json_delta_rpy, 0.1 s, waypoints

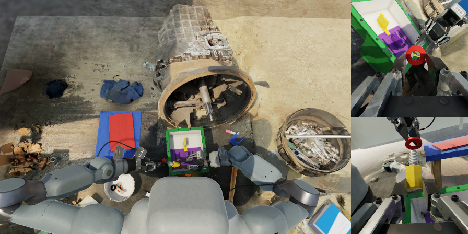R 300 22 242, -12 98 -17, 98 9 -16, 24. L 301 97 292, 23 -80 -56, -53 -58 62, 32. Camera 7 17 1583, 38 1 -93, 2 -100 -1

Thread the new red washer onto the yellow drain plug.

{"right": {"position": {"x": -0.1, "y": 0.7, "z": 0.4}, "rotation": {"roll": -0.3, "pitch": -0.8, "yaw": -0.1}, "grip": 0.00}, "left": {"position": {"x": -6.7, "y": 0.7, "z": -3.2}, "rotation": {"roll": -0.4, "pitch": -0.2, "yaw": -0.5}, "grip": 0.18}}
